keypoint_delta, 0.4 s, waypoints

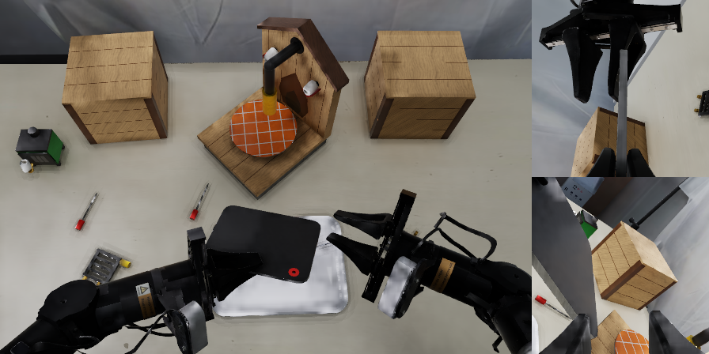R 101 590 213, -88 14 46, 24 -71 67, 29. L -24 589 161, 93 18 33, -2 90 -43, 4. Camera 852, -1 89 45, 100 1 0

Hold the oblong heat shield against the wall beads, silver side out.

R495509486507523498486495478 L500500500500495502500503498
